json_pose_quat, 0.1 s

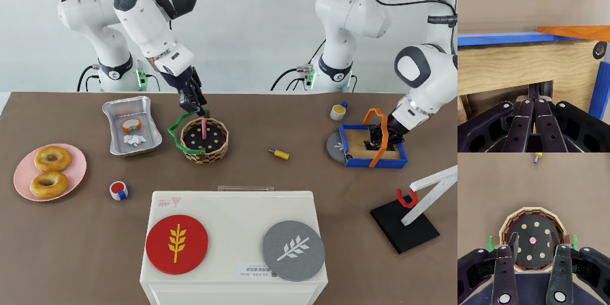R 369 -80 166, 4 43 -90, 100 -9 0, 40. L 392 445 13, -1 -33 -94, -3 -94 33, 0. Camera 1059 -40 887, -59 4 -80, 2 100 3
{"right": {"position": [0.369, -0.080, 0.166], "rotation": [0.147, -0.721, -0.657, -0.164], "gripper": 0.040}, "left": {"position": [0.392, 0.445, 0.013], "rotation": [0.167, 0.986, -0.016, 0.000], "gripper": 0.000}}

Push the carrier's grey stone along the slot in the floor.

{"right": {"position": [0.369, -0.081, 0.166], "rotation": [0.146, -0.721, -0.657, -0.164]}, "left": {"position": [0.391, 0.442, 0.016], "rotation": [0.171, 0.985, -0.011, -0.004]}}
